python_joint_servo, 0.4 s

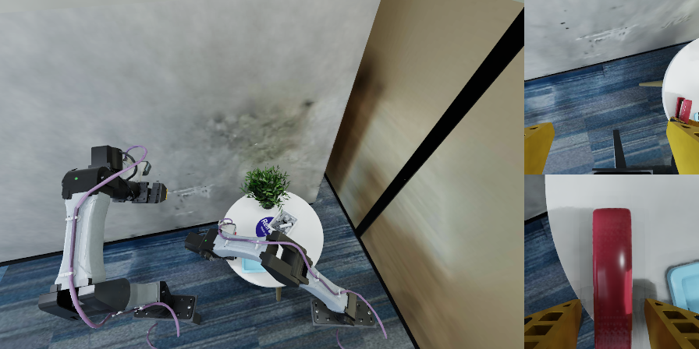R joints 72 136 109 -60 25 80, 212 113 23, 42 -8 -90, -16 -99 1, 50. L joints 13 78 97 -83 7 10, 279 352 302, 46 -1 -89, 1 -100 2, 93. Camera -110 -50 884, 64 3 -77, 3 -100 -2
right.servo_j([1.258, 2.368, 1.908, -1.050, 0.442, 1.405])
right.gripper.move(0.050)
left.servo_j([0.222, 1.354, 1.696, -1.443, 0.119, 0.181])
left.gripper.move(0.093)

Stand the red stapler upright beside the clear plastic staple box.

right.servo_j([1.258, 2.367, 1.875, -1.009, 0.439, 1.405])
right.gripper.move(0.051)
